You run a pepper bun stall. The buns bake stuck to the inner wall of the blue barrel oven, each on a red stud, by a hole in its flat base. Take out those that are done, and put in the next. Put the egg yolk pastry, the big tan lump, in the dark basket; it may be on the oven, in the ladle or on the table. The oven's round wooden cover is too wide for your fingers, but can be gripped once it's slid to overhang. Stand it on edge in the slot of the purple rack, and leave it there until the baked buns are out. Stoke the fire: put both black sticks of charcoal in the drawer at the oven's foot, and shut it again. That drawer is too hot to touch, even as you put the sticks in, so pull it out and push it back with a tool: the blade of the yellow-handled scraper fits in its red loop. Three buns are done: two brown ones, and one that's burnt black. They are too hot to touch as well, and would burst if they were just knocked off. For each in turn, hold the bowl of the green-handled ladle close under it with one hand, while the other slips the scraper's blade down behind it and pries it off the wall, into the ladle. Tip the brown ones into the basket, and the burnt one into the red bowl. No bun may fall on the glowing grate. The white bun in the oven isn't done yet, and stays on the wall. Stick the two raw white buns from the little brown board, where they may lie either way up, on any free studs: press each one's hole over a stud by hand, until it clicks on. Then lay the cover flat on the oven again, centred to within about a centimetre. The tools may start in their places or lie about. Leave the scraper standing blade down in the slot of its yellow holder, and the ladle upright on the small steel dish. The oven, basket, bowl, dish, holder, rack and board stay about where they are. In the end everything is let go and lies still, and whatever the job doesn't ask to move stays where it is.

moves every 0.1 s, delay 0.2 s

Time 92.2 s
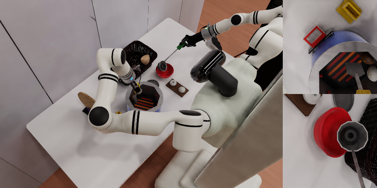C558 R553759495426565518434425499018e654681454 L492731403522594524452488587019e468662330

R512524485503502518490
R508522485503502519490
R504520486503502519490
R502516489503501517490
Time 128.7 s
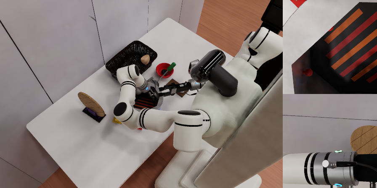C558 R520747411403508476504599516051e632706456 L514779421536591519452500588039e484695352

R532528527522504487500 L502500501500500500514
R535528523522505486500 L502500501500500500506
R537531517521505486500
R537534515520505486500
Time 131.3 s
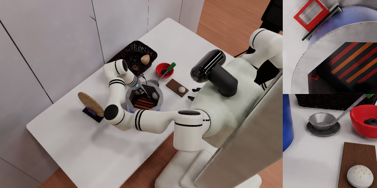C558 R564793439433560543553498585051e659706405 L503764415536591519452500588045e476687345

R484501508
R484501507
R486500506
R491500505
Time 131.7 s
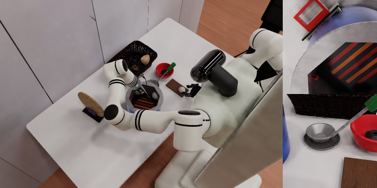C558 R557793442433560543553499585051e656709402 L503764415536591519452500588045e476687345

R493502503
R494503502
R495504502
R495504503
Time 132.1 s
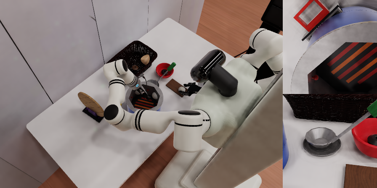C558 R554794444433560543554499584051e653711403 L503764415536591519452500588045e476687345

R495505502
R495504502
R497502501
hold
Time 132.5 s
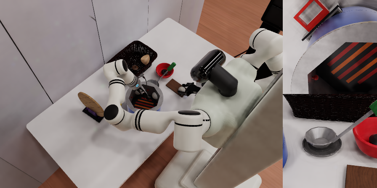C558 R553795445433560543554499584051e652713404 L503764415536591519452500588045e476687345

R500501499499500500460
R500501499499500500460
R500500500500500501461
R500500500500500501461
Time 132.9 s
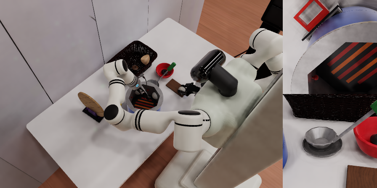C558 R552795445433560543554500584040e652713404 L503764415536591519452500588045e476687345

R501501500501499499461
hold
hold
hold
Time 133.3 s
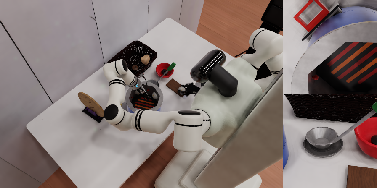C558 R552795445432560543553499585040e652713404 L503764415536591519452500588045e476687345

hold
hold
R497483500496501501490 L492486494506492495500
R493465500492501502490 L484473488513484490500
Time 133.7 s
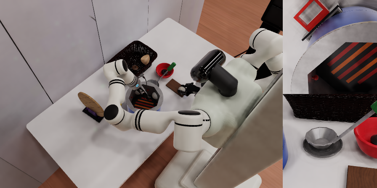C558 R552795445432560543553500585040e652712406 L503764415536591519452500588045e476688341

R484467500481504505490 L476470482515481488500
R479478500475504504490 L477470480514481488500
R475480499474504504490 L478470481514481488500
R474479498474503504490 L479470481515482488500
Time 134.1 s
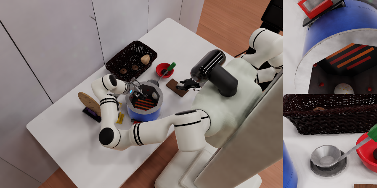C558 R546783445431565531557522579040e653710421 L496750410542578547432493573045e476691320

R475480497474505503490 L479470481515481488500
R476479494475507501490 L479470482514481488500
R477480490475509499490 L480470482515481488500
R478481490476510498490 L480470483515481488500
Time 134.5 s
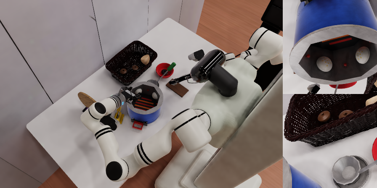C558 R536775444430571511562552558040e645707446 L487737403538558573414492551045e485695299

R479482488476511497490 L484474485513483489500
R480482487476512496490 L486477487512486490500
R482484486477512495490 L490483491509490493500
R483485485478512494490 L493489494506493495500
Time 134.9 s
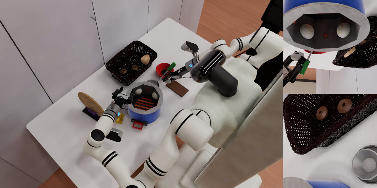C558 R527767440434575497572565524040e634704458 L480725397525537590404498528045e497699287

R483485483477513494490 L497494498503496498500
R482485483477513494490 L499498500
R482486482478513493490
R481485481479514493490
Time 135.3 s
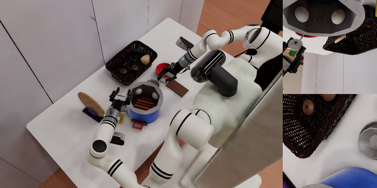C558 R520761435439578485579559486040e622703463 L478722395520532593402500521045e502701284

R479486478479514494490
R478487477479515493490
R476488476480516492490
R474488474482516493490
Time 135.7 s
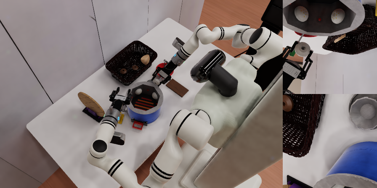C558 R512756428443578475577540450040e610705463 L478722395520531593402500521045e502701284

R473490471484518492490
R471492470485519491490
R473493472488515492490
R477495475490513493490
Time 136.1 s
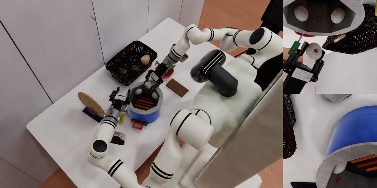C558 R501752418445578471561515422040e596706459 L478722396520531593402500521045e502701284

R484496481493509495490
R489497485496505497490
R494499493498503498490
R498499496
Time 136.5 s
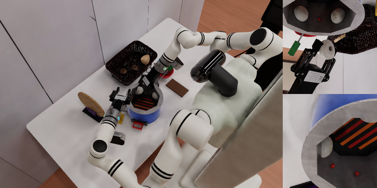C558 R494751411447580471548501413040e585706454 L478722396520531593402500521045e502701284

hold
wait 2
R500515498
R500530498
R502525499
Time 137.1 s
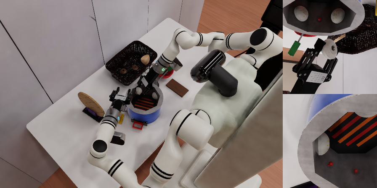C558 R493752410447579471548501412040e584707452 L478722396520531593402500521045e502701284

R500523498
R500531498e509506498
R502525499e507502502
R498522500
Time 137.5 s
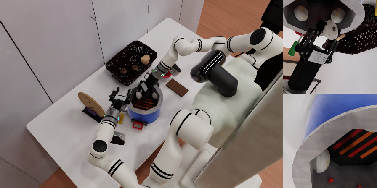C558 R494765409447580471548500412040e587711450 L478722396520531593402500521045e502701284

R497527499
R500524497
R493514494
R489511493e489494501
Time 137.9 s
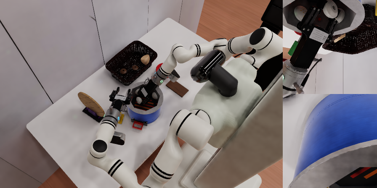C558 R493774410447580471548500412040e588712449 L478722396520531593402500521045e502701284

R491507492e489492504
R491501496
R491500497
R495499495
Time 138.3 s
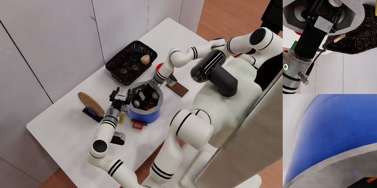C558 R489778408447580471548500412040e585712448 L478722396520531593402500521045e502701284

R495499495
R495500496e492491505
R496499496e493489508
R495498499
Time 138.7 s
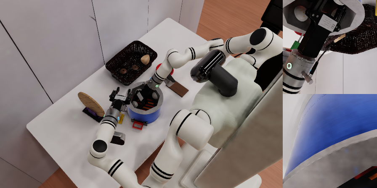C558 R487778406447580471548499412040e583710448 L478722396520531593402500521045e502701284

R494498498
R494498496
R495499496
R496500497e495493504
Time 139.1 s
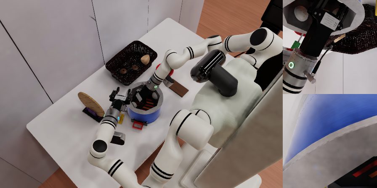C558 R486778406448580471548500412040e580708449 L478722396520531593402500521045e502701284

R497500498e496492506
R498499499
hold
hold
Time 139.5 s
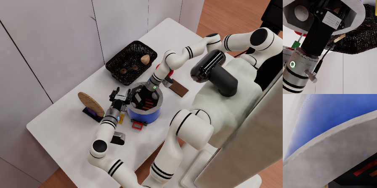C558 R485778405447580471548500412040e579706450 L478722396520531593402500521045e502701284

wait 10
R498499499 L489506503493493497500
R498499498 L478513505486486494500
R498499498500499501514 L475515505483484495500
R498499498500499501506 L474514505482484496500
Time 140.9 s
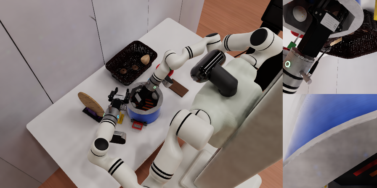C558 R485778405448580471548500412040e579706450 L473725397512539591401509510045e499697283

R498499499500500501505e497494504 L474513505483485497500
Re497493505 L474512505483485497500
R507496505 L475512505483485497500
R516495509 L474511506483485498500
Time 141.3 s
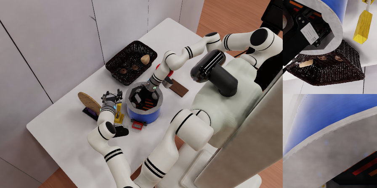C558 R485778405447580471548500412046e580705451 L463732398496561579404520480045e489686285

R522492514 L475512506482485497500
R523487515 L474511506482485497500
R522475514 L473511507483484497500
R521467514 L474511507483483497500
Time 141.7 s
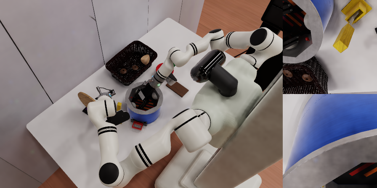C558 R492773408446579470549500413046e585703457 L453738400484580558414518452045e476676300

R532475515 L477511507484483496500
R543487518500499499500 L478511507484483496500
R550497520 L481510507486485496500
R549500519 L484509507488487496500
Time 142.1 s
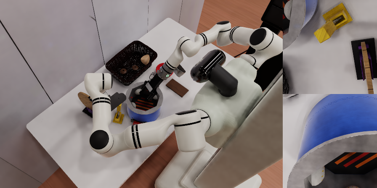C558 R503761413446579469550501414046e596699464 L442744400478592532431508428045e469672321

R550503517e551495506 L489507505491491497500
R551504517 L494505503493494498500
R546507514500502497500 L497502501497497499500
R539509512500502497500
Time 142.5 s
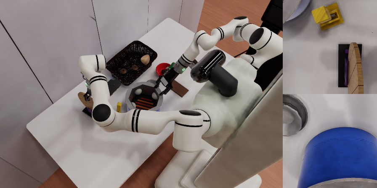C558 R522760420446579470551502414046e615696468 L437747402479596516442501418045e469670337

R527507507
R521506504498502498500
R512502499
R506502498
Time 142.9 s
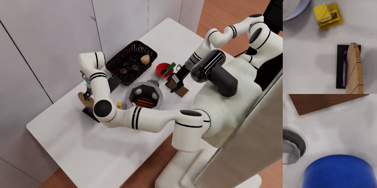C558 R533763424447580471549502413046e627693468 L437747402479596515443500418045e470670340

R503501497
R503501497
R503502497
R502502497
R502501498
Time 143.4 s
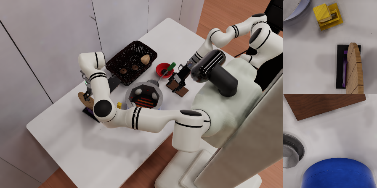C558 R534763424447580471549501413046e629693468 L437747402479597515443500418045e470670340

hold
hold
hold
hold
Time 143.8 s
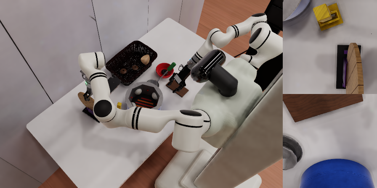C558 R535763424447580471549500413046e629692468 L437747402479597515443500418045e470670340

hold
L498512502
L496521503
L498522503
L499517503
L499515503
L498513502
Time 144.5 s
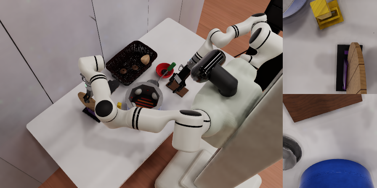C558 R535763424447580471549500413046e629692468 L435755403479596515443501418045e471673342

L499510502
L499508501
L499508501
L498508501
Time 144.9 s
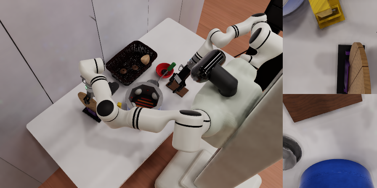C558 R535763424447580471549500413046e629692468 L434759404479597516443501418045e472675343

L499508501
L499507501
L500505501499500500460
L500502501499500500460
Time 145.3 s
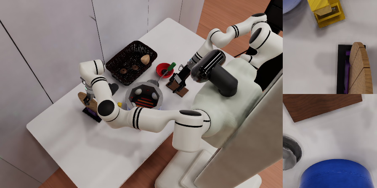C558 R535763424447580471549500413046e629692468 L433761404479597515443501418045e472677344

L501500502500500500468
L501500501500500500488
L501500501500500500492
L501500501500500500492
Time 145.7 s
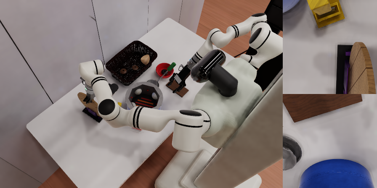C558 R535763424447580471549500413046e629692468 L433762404479597515443500418008e472676344

L501501501500500500492
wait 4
L500486500
L500472500
L499463501502500500492
L500463501503499500492
L507469500509498497492
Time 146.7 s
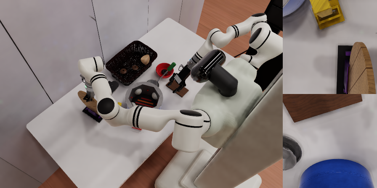C558 R535763424447580471549500413046e629692468 L434754404480597515443501418008e471674342

L512474500515497495492
L512483493515495494492
L513487493515495494492
L515489495516496494492
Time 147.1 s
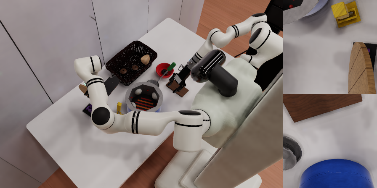C558 R535763424447580471549500413046e629692468 L440744405485594531448519417008e469672330

L515489494516496494492
L516491493516495494492
L517492493516495493492
L520494493516496493492
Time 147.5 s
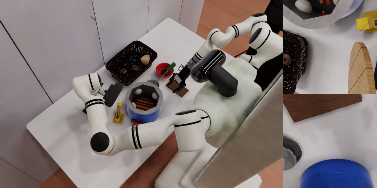C558 R535763424447580471549500413046e629692468 L447739404491585552455543421008e471676312

L521496492516495493492
L525499491516495493492
L527500491516496493492
L530502491517496493492
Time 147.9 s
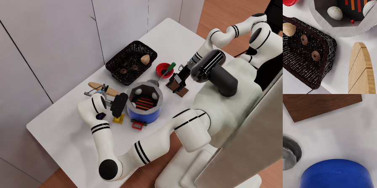C558 R535763424447580471549500413046e629692468 L456737402495571570465564432008e481685296

L530505490517495492492
L532508489516494491492
L532510489517494492492
L534513488517494492492
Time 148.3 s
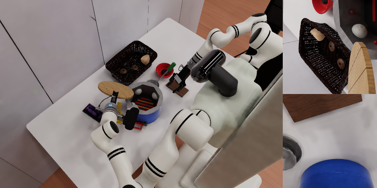C558 R535763424447580471549500413046e629692468 L469739398497554584475581447008e500697284

L534516487517493490492
L532520487517493491492
L534522487517493490492
L535523487517493490492
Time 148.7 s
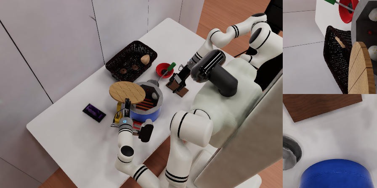C558 R535763424447580471549500413046e629692468 L483745393495532595483593468008e526708283

L535524487517493490492
L531522489515494491492
L526518490514495493492
L517511493510496495492e501505508
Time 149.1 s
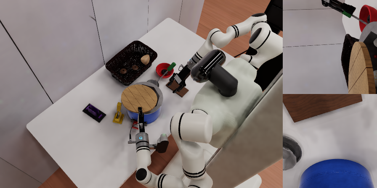C558 R535763424447580471549500413046e629692468 L498755389490511599495599489008e545715291

L512508496507498496492e495502501
L506504496503499498492
L501501498
L500498500
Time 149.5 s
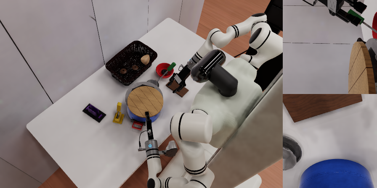C558 R535763424447580471549500413046e629692468 L503759386487501599500600499008e547717295

hold
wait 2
L499508502
L498517504
L498517504
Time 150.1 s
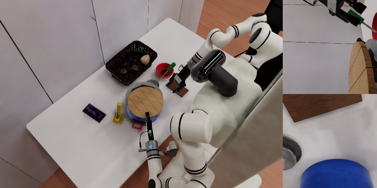C558 R535763424447580471549500413046e629692468 L503760387486501599500600499008e546718296

L499513503
L499506501501500500522e489502501
L499501501500500500522e493500497
L499502499499501500517
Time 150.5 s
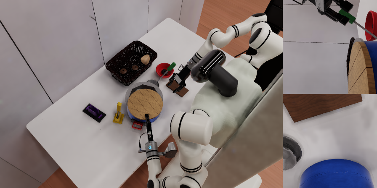C558 R535763424447580471549500413046e629692468 L503765388486500599501600501011e542720299

L499501498
hold
hold
hold
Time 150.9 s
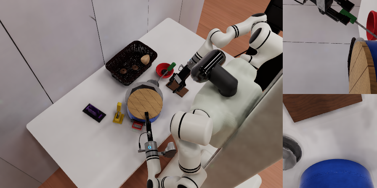C558 R535763424447580471549500413046e629692468 L503765388487500599500600500028e540719298

L502501490
L504501480
L503498478
L502493481
L501488493
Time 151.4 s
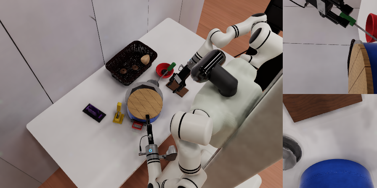C558 R535763424447580471549500413046e629692468 L504765382487500599501600500028e541718296

L499486503
L499491512
L498498517
L498500520e496502502
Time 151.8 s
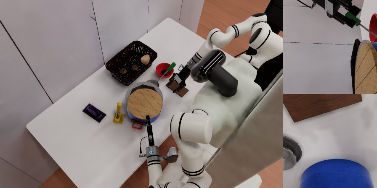C558 R535763424447580471549500413046e629692468 L504760382487500599500600500028e544716293

L498499521e494502501
L497500516
L498500513
L499499508
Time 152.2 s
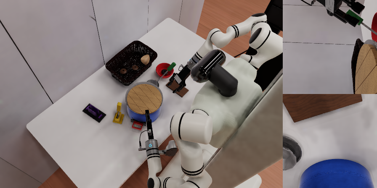C558 R535763424447580471549500413046e629692468 L503761389487501599501600499028e543717294

L500499504
L501495493500500500517
L502491485500500500517
L503492482500500500510
